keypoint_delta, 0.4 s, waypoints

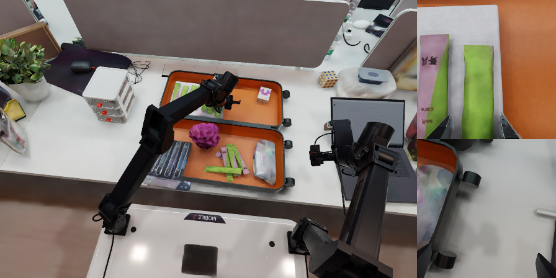R 387 655 354, -4 83 56, 100 0 7, 88. L 65 797 675, 9 83 55, 99 0 -16, 34. Camera 842, 2 85 52, 100 -2 0

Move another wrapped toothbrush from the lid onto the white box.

R500500500 L499501502504498502492498502
